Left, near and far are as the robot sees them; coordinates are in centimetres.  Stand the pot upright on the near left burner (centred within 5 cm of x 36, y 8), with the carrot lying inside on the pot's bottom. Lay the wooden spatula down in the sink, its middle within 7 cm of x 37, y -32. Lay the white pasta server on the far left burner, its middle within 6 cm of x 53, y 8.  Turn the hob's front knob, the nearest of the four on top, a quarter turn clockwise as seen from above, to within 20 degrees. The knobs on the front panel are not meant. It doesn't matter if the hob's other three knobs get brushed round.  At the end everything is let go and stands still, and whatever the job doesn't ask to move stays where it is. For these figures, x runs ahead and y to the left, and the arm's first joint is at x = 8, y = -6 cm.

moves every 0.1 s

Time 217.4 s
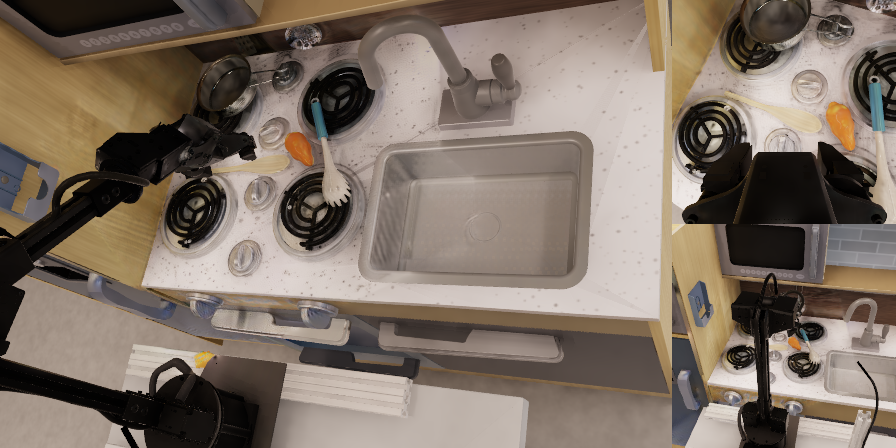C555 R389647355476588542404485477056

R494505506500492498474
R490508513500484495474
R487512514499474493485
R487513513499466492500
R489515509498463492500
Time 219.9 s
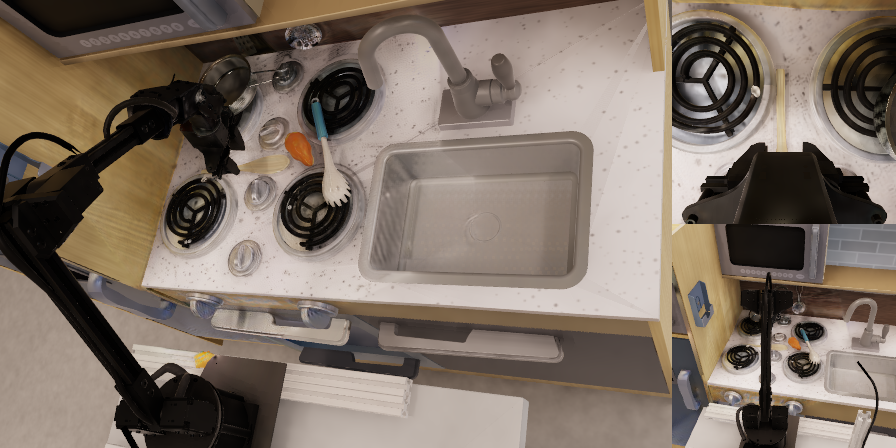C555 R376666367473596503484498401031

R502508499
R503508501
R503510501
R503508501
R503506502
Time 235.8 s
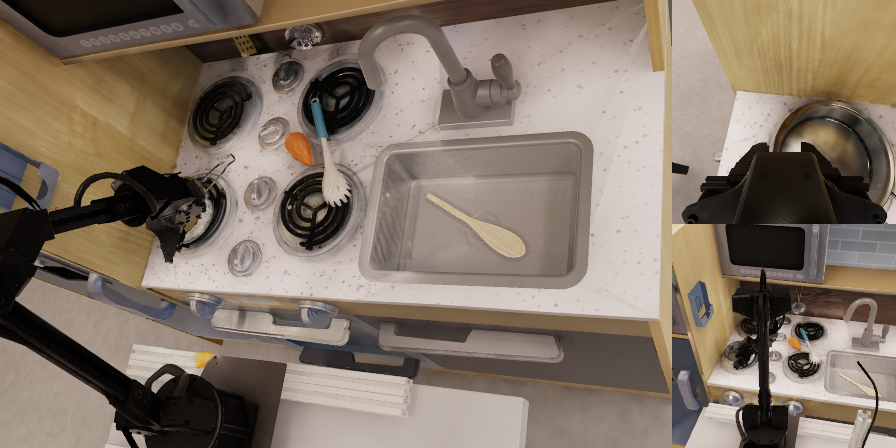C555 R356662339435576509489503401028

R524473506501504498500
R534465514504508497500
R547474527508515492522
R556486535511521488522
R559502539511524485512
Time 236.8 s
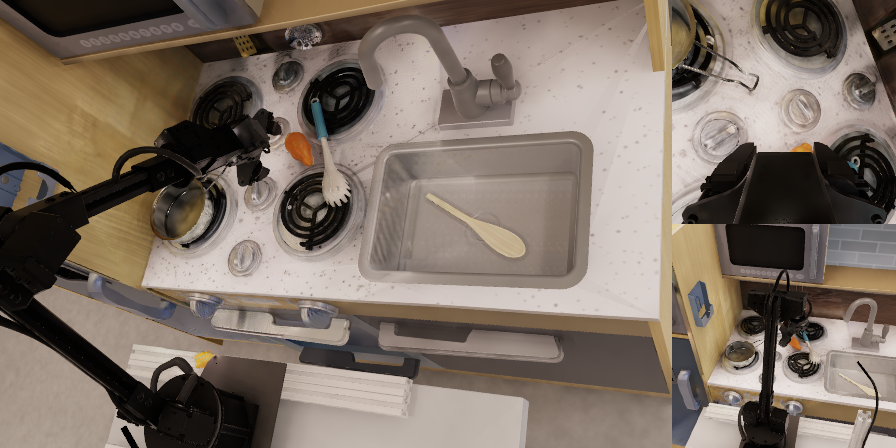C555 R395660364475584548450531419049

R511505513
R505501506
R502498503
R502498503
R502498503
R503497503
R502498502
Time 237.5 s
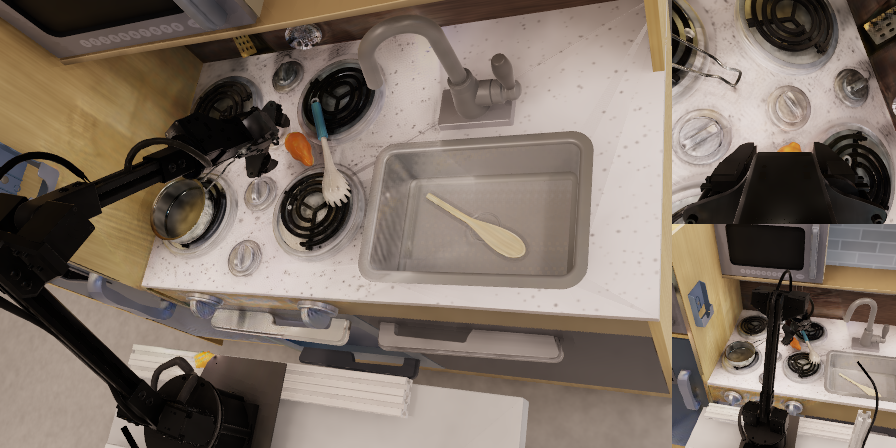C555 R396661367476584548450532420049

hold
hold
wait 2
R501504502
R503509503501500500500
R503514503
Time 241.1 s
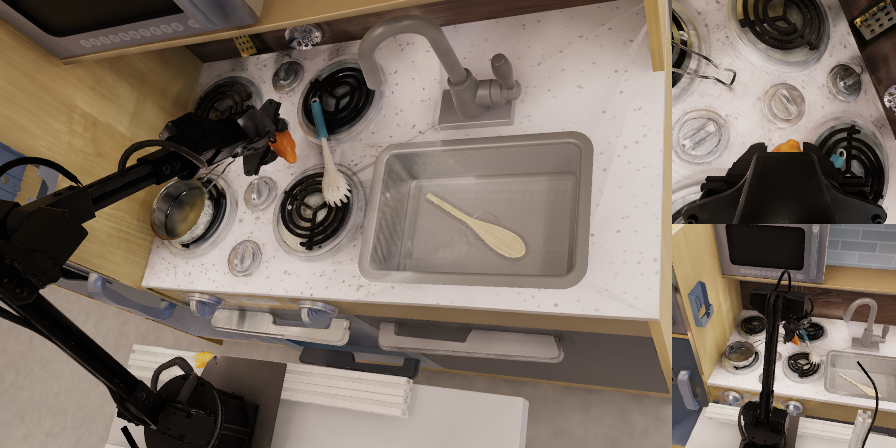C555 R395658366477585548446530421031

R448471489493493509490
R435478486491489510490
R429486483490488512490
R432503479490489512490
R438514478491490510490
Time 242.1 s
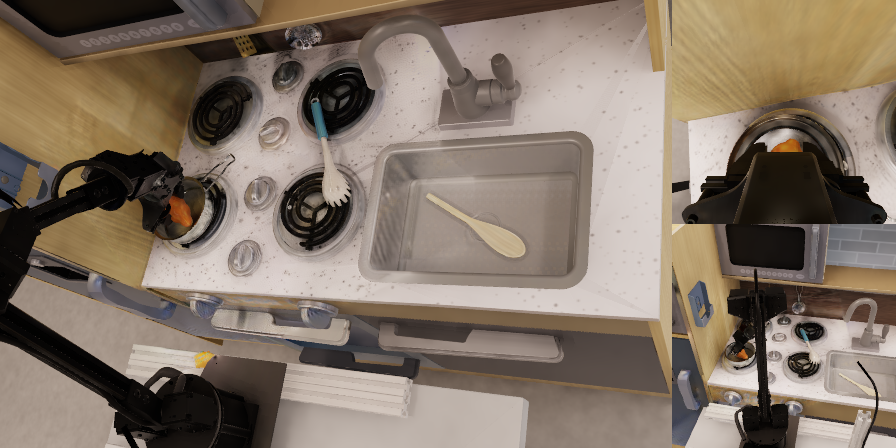C555 R354660350447583520461498408031

R500506502502502498490
R502504503502501498514
R502504504502501498511
R502504504502502498510
R502503504502502498500
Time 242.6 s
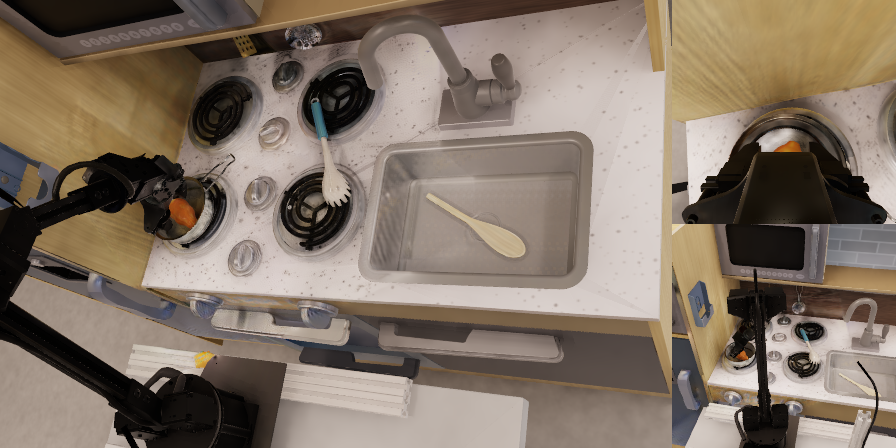C555 R354661351448583522460499408041

R501502502
R501502501
hold
hold
hold
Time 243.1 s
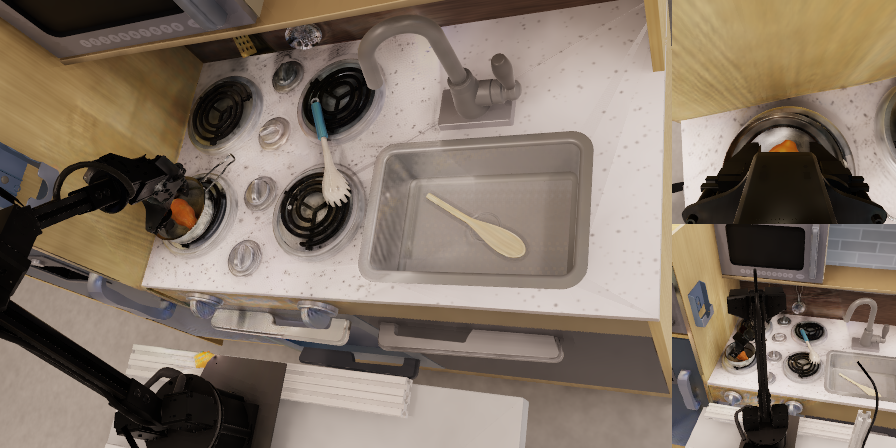C555 R354661351449583523459500409042

hold
R506493501
R512485502
R530479504499506500500
R545476507499512501500
R557481509499523501500
R561487510498532501500
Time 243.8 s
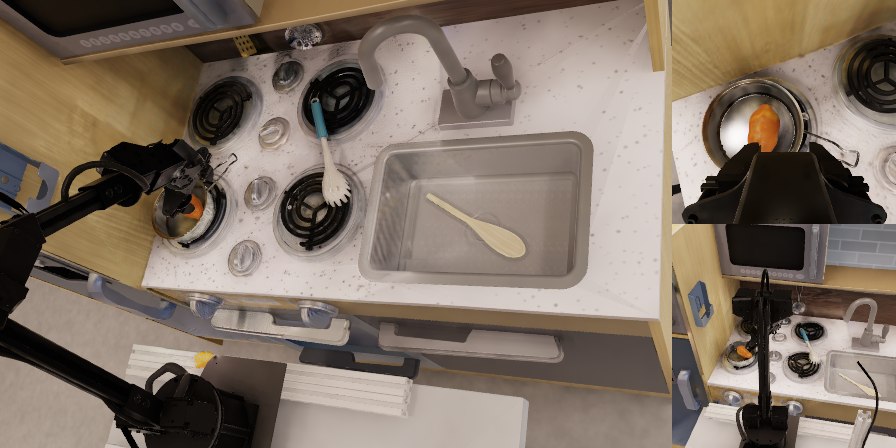C555 R370656353456585530441497420042

R563493510498536501500
R564498510498536500500
R565500511499537498500
R564501510499536498500
R558501510500527498500
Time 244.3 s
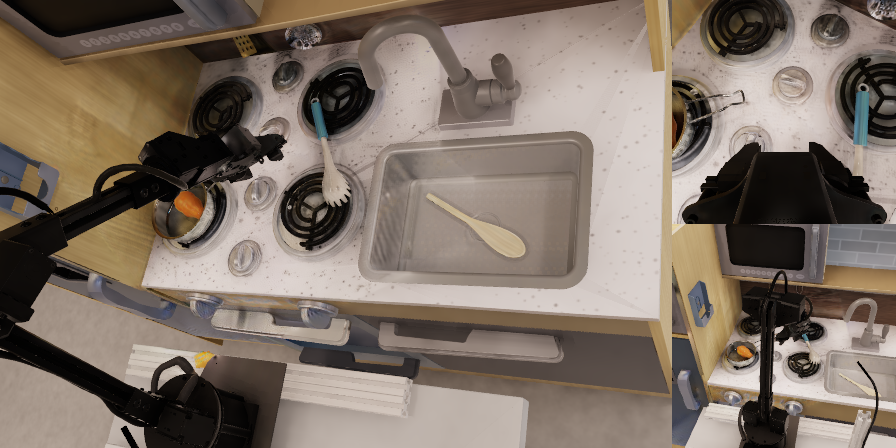C555 R397656357479586546406495466042

R552503507499519499500
R541504505499511499500
R533504504500505499500
R519502502
R510499500
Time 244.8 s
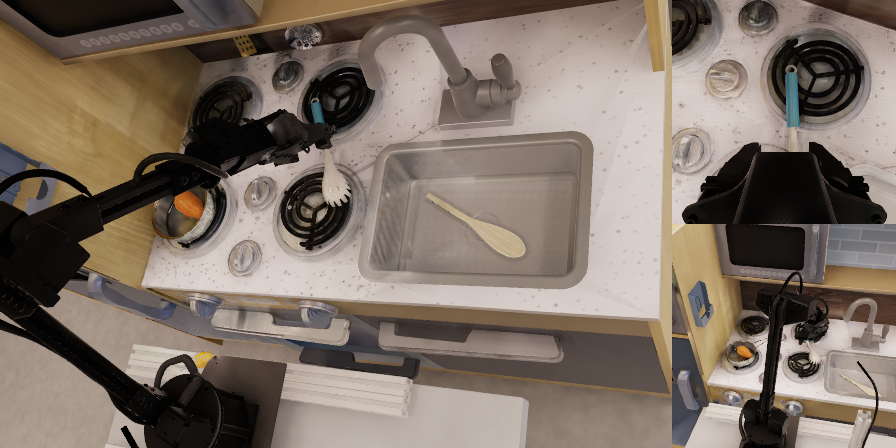C555 R412658359487587548402496480042

R504498500
R503498500
R502498500
R502498500
R503497501
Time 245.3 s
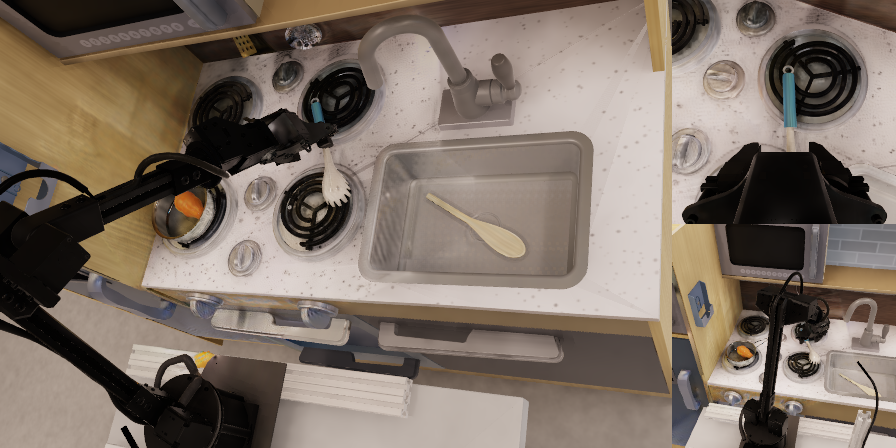C555 R412658360488587548402497481042

R501499500
hold
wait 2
R500505499
R500511499
R501516498
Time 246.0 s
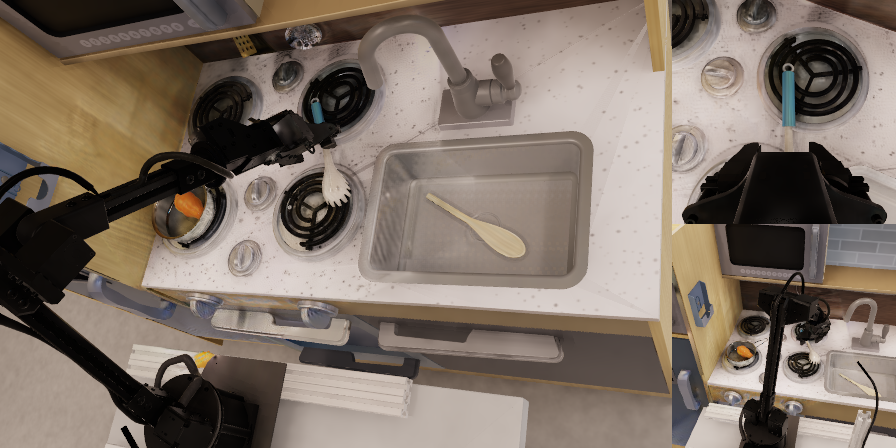C555 R413660360486587548403497478042

R501517498
R502514498
R504511499500503498500
R504507499500503498460
R502504498500502499460
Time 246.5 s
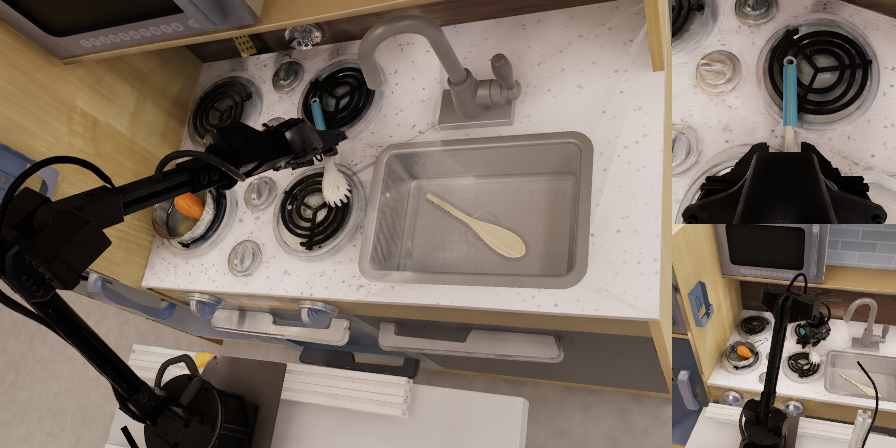C555 R413664360485587548403496477028

R502502498500502498472
R502503498500502499491
R502503498500502499491
R503502498500502498491
R502497498
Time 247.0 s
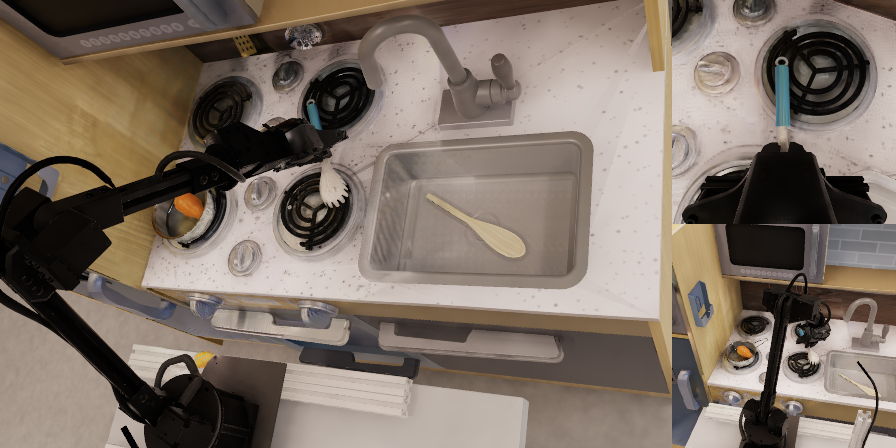C555 R413664360486586549402497478009

R501491498
R500484499
R500479500
R499483501
R497490501
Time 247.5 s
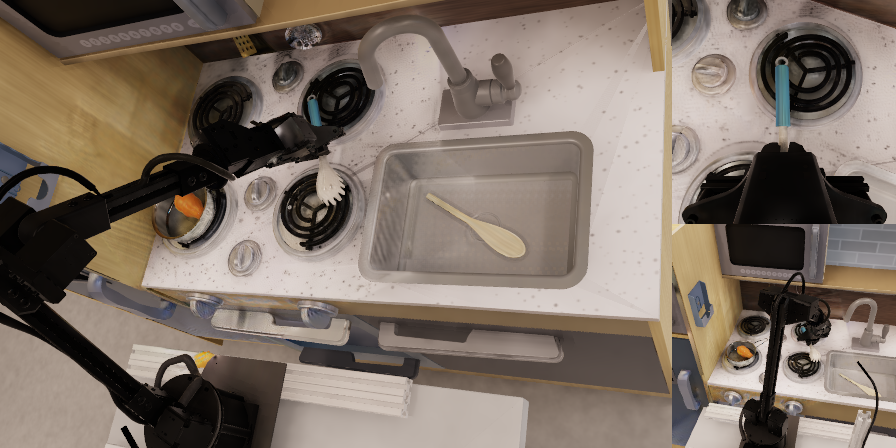C555 R414660359490587548402499481009

R496495501
R497496500
R497496500
R496497500499499503491
R498496501
R499497501
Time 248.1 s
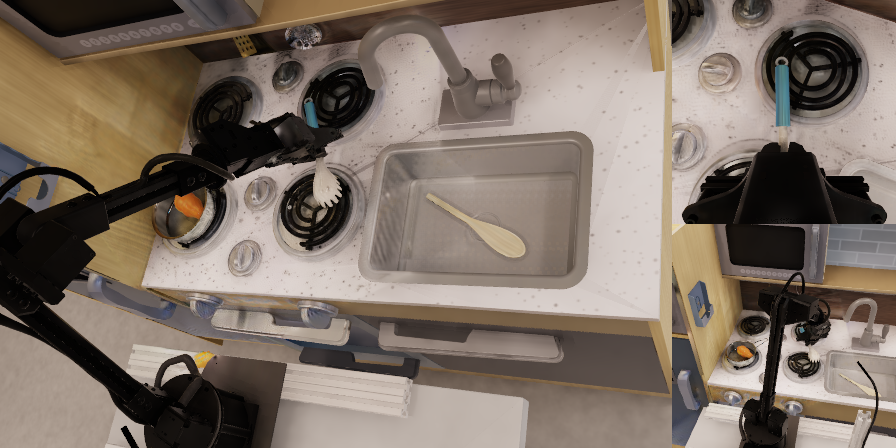C555 R413660359488588547402496481009

R500497502
hold
hold
hold
hold
R492497506
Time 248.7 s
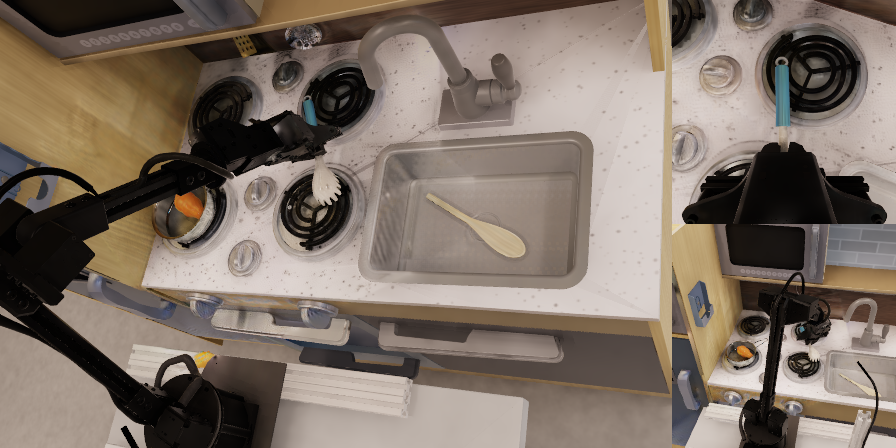C555 R413659359487587547402496481009

R484494512
R472490521501502499491
R461489528501503499491
R458490528502504498491
R461491527503505497491
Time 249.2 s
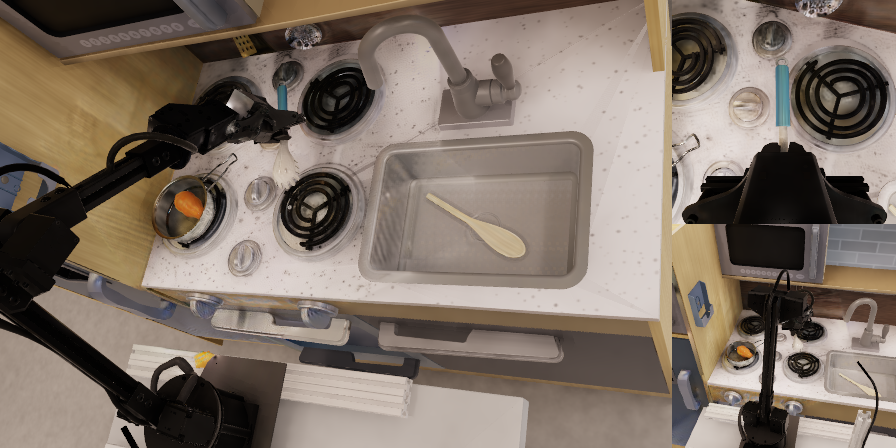C555 R401656367491589544401493492009

R462493525503505497491
R463493525504504498491
R461496523504504498491
R461498521503505498491
R457503521503504499491
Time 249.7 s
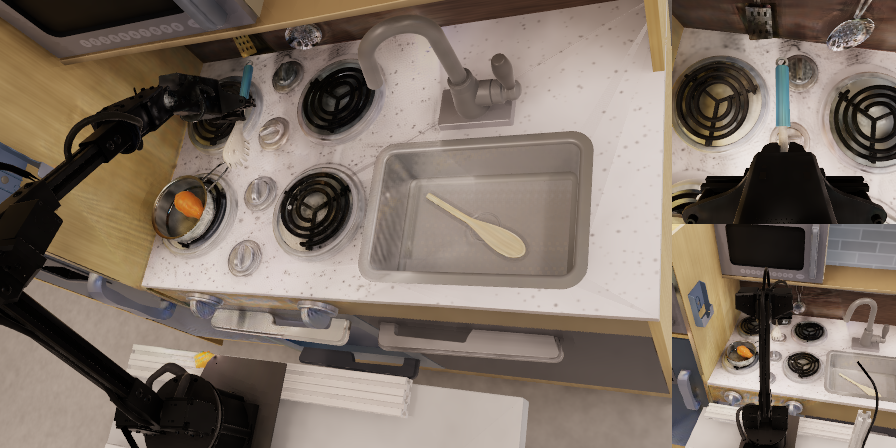C555 R388652375500589546400497506009

R455505520503504500491
R453514522502504500491
R452523525501503500491
R463530522
R474534517498498500491
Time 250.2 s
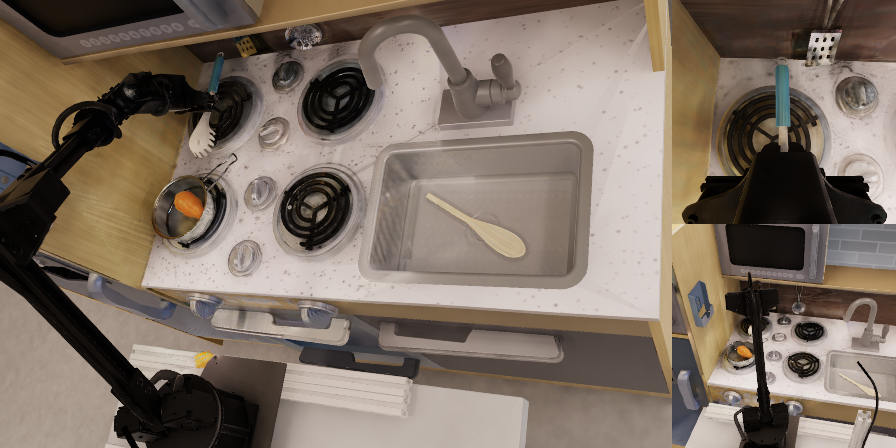C555 R368658388505587550401497515009

R487528511
R494522507
R496512503
R496506501
R497504500500499500516
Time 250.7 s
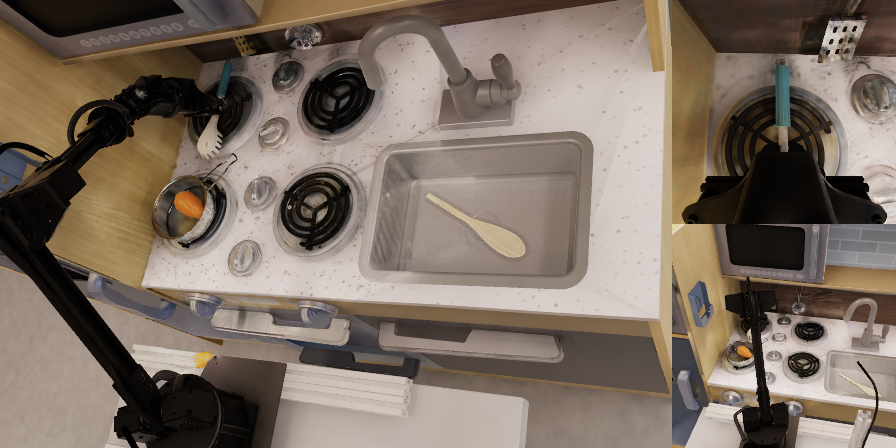C555 R367664391506588548401498516010

R496505500500499500516
R496504500500499500513
R496504500
R497503500
R498502501
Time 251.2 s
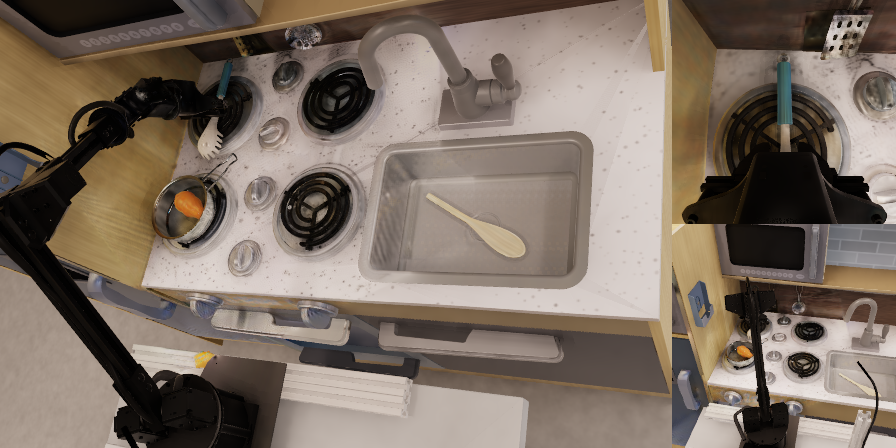C555 R367665390506588547401498516024

hold
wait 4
R499492495
R498483490
R505477473498500500500
R512469459496500501500
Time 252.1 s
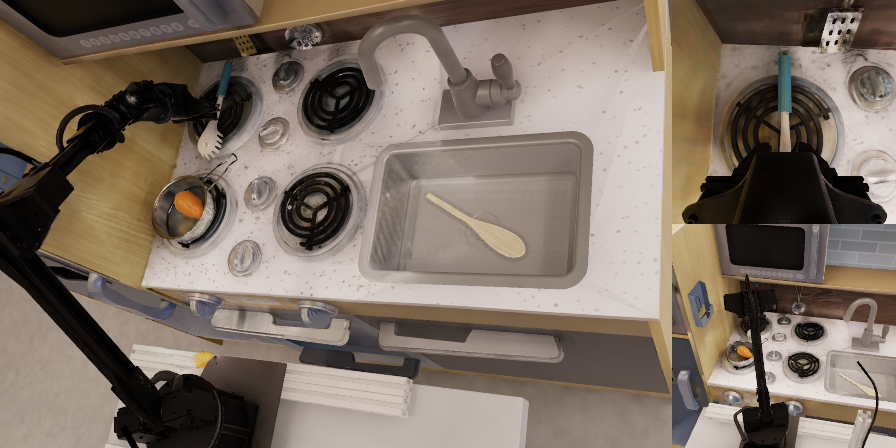C555 R367660385505588547401498514024

R518474444488501502500
R520481435481503502500
R521493430478503502500
R523500430478504503500
R521508432478504503500
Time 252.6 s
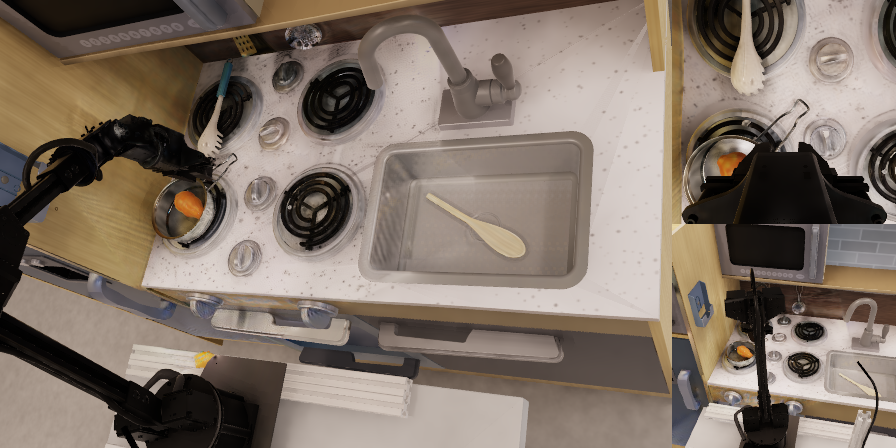C555 R373655354502598518401499515024

R519512434479504503500
R515517444485503502500
R512521454491502501500
R508520469496502501500
R505518481
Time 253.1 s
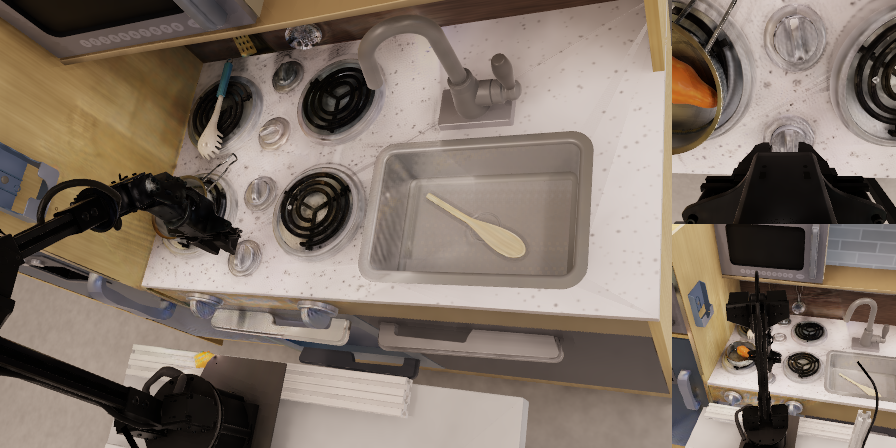C555 R379664332500600497401501517024

R503514492
R502513495
R501510498
R502509497
R502506497499501501475
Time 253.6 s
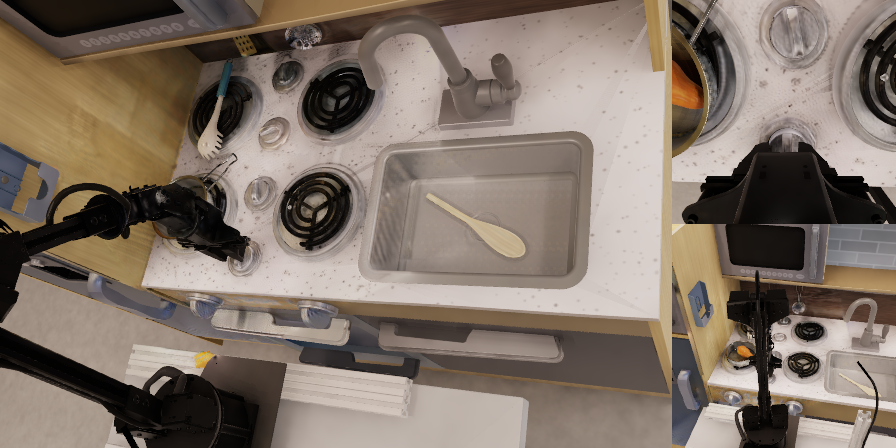C555 R379667331500600499401500517018

R501503497500501501475
R501502498501501500488
R500502499500501500492
R501502499500501501492
R501502498501501501492
R501502498
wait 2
R500502498
hold
R500502498
R500502498
hold
R500502498500511500492
R500502499500522500492
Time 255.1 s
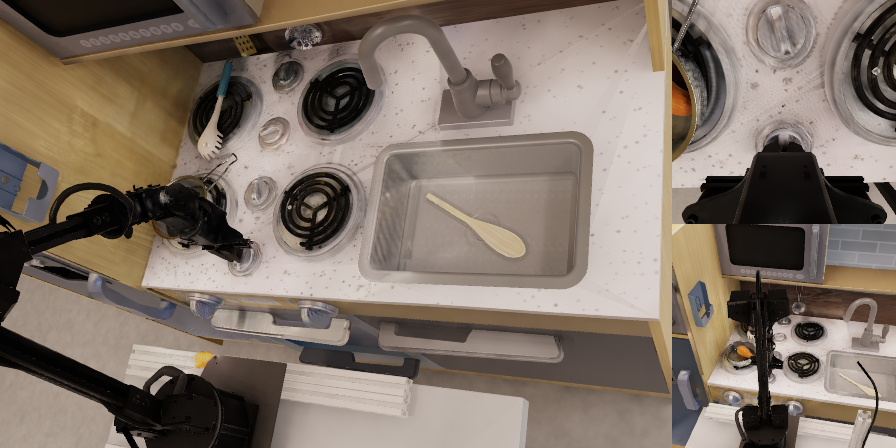C555 R380668331500600499404500528008

R501502499500538500492
R501502498501550501492
R500502498501556500492
R500502499500560500492
R500501499501555500492
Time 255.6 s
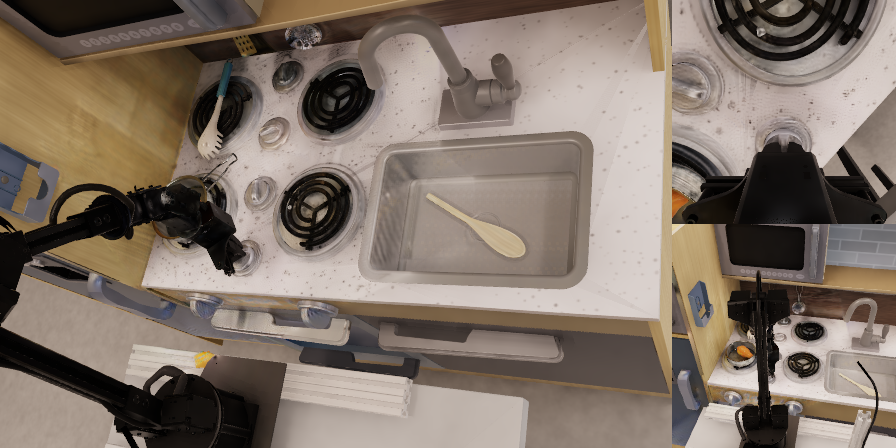C555 R380668330500600499469501595008

R500502500501549500492
R500502499501537501492
R500501500501526501492
R501502500501514500492
R500502500501505500492
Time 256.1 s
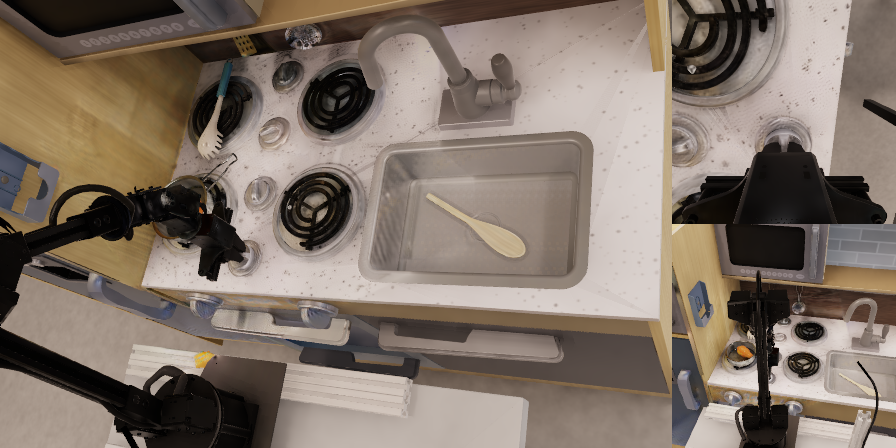C555 R380668330500600498517502599008

hold
hold
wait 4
R500502500501501500518
R500502500501501500518
R500502500501500500514
